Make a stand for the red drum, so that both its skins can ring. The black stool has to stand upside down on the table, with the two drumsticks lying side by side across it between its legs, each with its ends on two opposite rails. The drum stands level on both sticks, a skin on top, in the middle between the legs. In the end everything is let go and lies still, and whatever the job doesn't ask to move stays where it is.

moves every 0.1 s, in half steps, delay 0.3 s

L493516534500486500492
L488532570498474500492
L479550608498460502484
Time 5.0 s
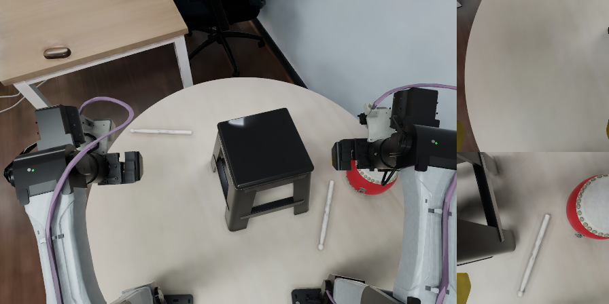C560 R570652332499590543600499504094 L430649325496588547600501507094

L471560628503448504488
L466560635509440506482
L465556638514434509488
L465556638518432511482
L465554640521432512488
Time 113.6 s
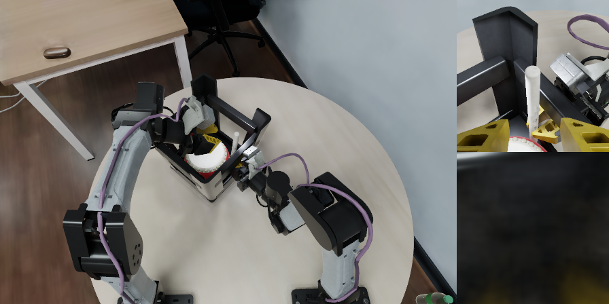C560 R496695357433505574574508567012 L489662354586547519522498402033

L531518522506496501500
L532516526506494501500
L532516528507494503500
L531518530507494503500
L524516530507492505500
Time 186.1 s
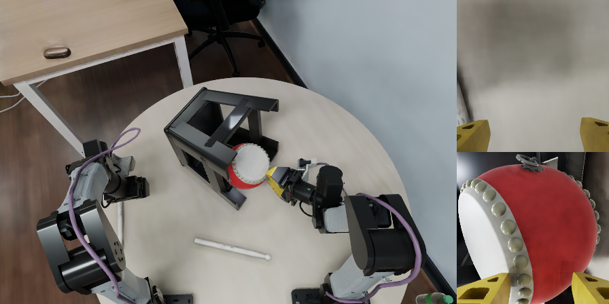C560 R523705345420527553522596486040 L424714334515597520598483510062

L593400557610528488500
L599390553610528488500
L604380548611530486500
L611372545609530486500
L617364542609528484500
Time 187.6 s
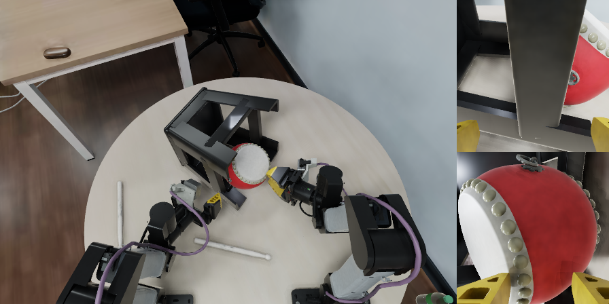C560 R523705345420527553522596486040 L479700335554524581584483449074

L504432507527500492500
L503432505527500492500
L503436505527500492500
L503446505523500493500
L503466504516500497500
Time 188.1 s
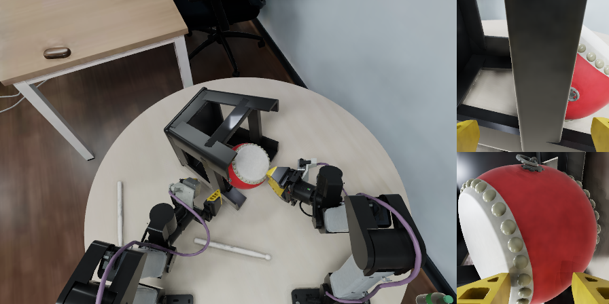C560 R523705345420527553522596486040 L479697336552519583585484450074

L500482502508500498500
L500492502
hold
hold
hold
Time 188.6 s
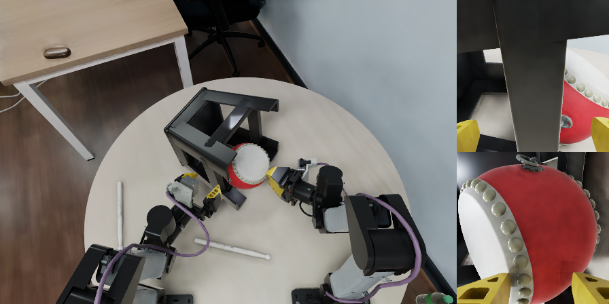C560 R523705345420527553522596486040 L480690337553508584585487448074

hold
L509502516500500500494
L520502531500500500494
L526504540500500500493
L525504542
L517502533
L512502528
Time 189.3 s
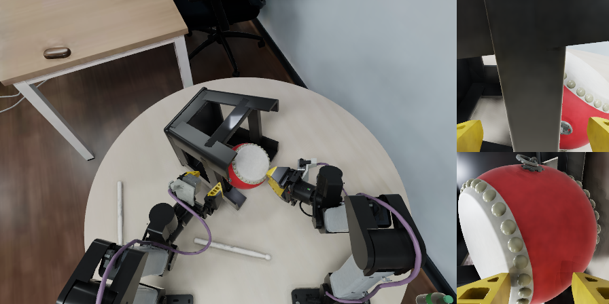C560 R523705345420527553522596486040 L482690339553508584584487448068

L508502521
L507506515
L504508511
L504508507
L501506506
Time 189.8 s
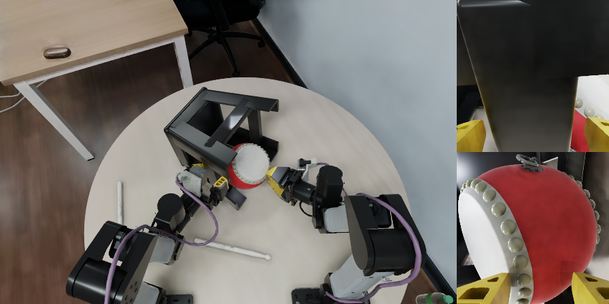C560 R523705345420527553522596486040 L485689344553507584585488448065

L501506506
L501506506
L501506506
L501504504
hold
hold
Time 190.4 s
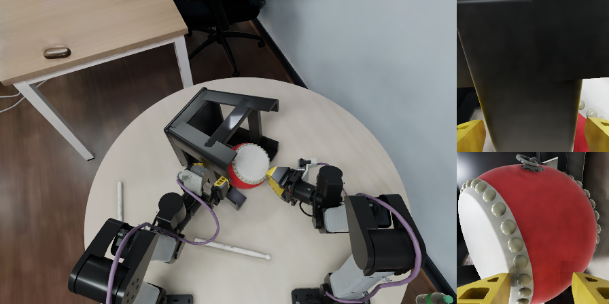C560 R523705345420527553522596486040 L485690345553508585585488448065

hold
L500502500500502500460
L500502500500502500460
L502500500500502500460
L504500499500502500461
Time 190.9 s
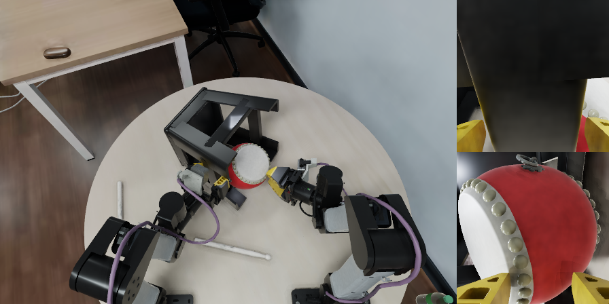C560 R523705345420527553522596486040 L485690345553508585585488448056

L502500500500502500461
L502500500500502500461
L489500506
L476498513
L462498522
L451498528
